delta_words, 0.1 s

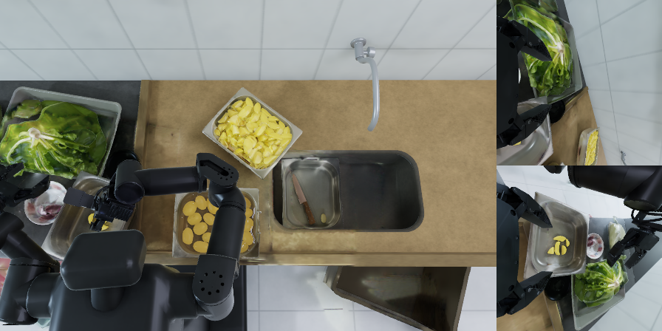R -519 1142 160, -54 83 12, 25 3 97, 103. L -742 1129 297, 32 57 76, 91 4 -41, 103. Camera 1548, 0 96 26, 100 0 0

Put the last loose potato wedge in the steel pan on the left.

done
